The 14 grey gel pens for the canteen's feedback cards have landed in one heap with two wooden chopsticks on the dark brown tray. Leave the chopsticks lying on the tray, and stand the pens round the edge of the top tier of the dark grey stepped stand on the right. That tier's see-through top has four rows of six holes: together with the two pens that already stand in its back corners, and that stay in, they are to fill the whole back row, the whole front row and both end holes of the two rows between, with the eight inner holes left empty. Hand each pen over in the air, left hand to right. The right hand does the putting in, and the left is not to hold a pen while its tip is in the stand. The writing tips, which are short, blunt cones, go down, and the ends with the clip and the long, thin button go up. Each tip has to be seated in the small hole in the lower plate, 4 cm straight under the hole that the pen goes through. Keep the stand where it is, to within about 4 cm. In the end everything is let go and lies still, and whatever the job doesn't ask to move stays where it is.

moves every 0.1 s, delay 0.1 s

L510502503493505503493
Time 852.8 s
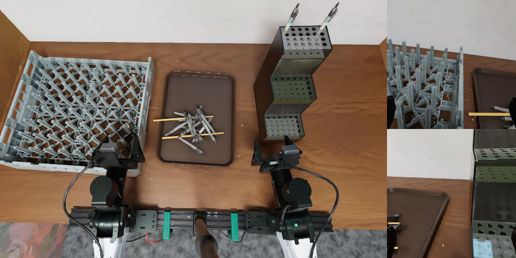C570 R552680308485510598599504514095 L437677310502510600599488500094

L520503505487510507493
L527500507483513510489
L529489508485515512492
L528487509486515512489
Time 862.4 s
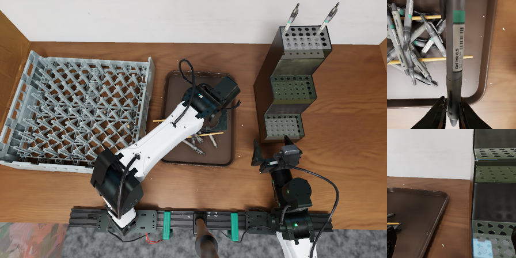C570 R552680308485510598599504514095 L507682321514597519599487492010

L483469493507534500491
L485468494507534499491
L486466495508534498491
L488462497509535497491
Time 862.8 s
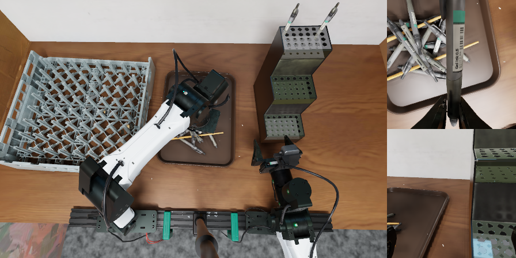C570 R552680308485510598599504514095 L501676319517597517592491461010

L489458498510535495491
L494465498509526495491
L499473498508516495492
L501481497505509495491
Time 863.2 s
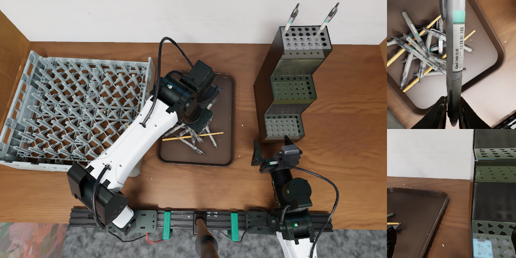C570 R552680308485510598599504514095 L497669319522596515577492436010

L501483498504504496491
L500483498504502496491
L500483498504501496491
L499485498503501496491
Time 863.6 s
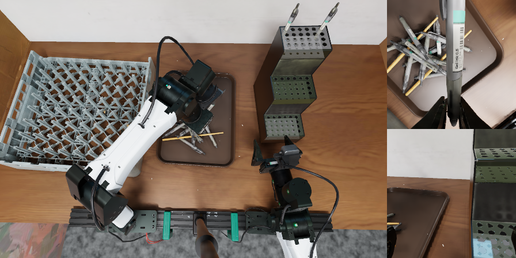C570 R552680308485510598599504514095 L497668319524596515573492432010

L500490499502500497491
L500496500
hold
hold
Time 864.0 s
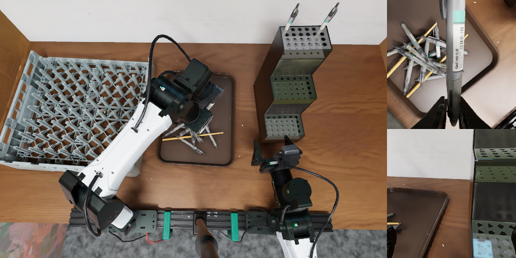C570 R552680308485510598599504514095 L497664318527595518572492432010

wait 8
R493494503496497507493
R487488507491493514493
R481480509488490520489
R477467510491489524492
R477464510491489525489
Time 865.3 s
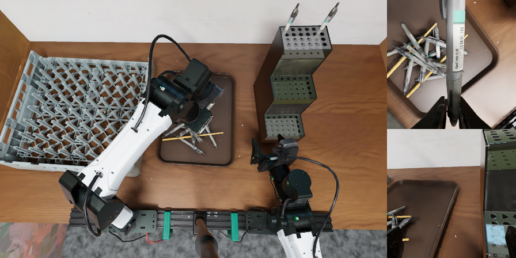C570 R549681310478521595597517519083 L497664318527594518572492432010

R477466511490489526493
R476467511490489526490
R475468510489488527492
R476466510489489527489
